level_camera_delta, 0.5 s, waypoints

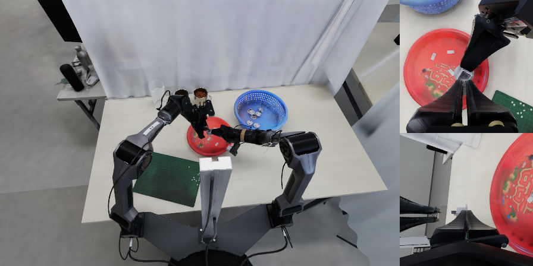R 68 820 519, -86 35 37, 42 90 13, 2. L 26 780 520, 45 88 12, 18 4 -98, 8. Camera 972, 0 85 53, 100 0 0

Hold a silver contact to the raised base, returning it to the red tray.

R500500500500500500498 L514516506501499499492
